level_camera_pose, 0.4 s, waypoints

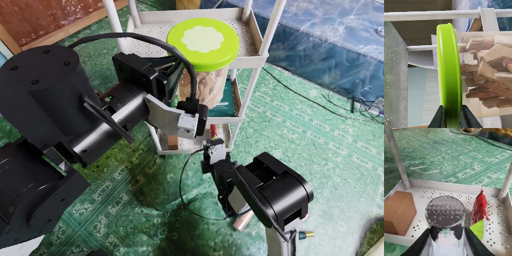R 58 688 339, -26 27 93, 96 0 27, 27. L -25 221 253, 58 9 81, -6 100 -7, 15. Camera 900, -1 85 52, 100 1 0
R514672335474527593596500527027 L494555313558509581494600493015

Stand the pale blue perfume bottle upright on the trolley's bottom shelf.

R508682347484525595599502516000 L491539316550500587499600500000
